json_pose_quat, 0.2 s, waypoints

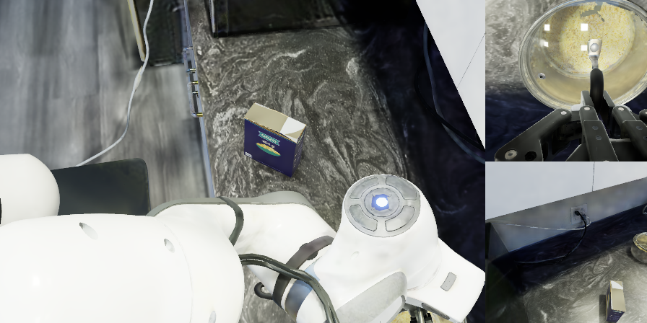R 574 -138 166, 34 -4 -94, 7 100 -2, 13. Camera 286 -337 943, 9 52 -85, 98 -18 0
{"arm": {"position": [0.574, -0.138, 0.166], "rotation": [0.175, 0.033, 0.984, -0.016], "gripper": 0.013}}

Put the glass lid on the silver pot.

{"arm": {"position": [0.578, -0.133, 0.164], "rotation": [0.188, 0.039, 0.981, -0.008], "gripper": 0.000}}
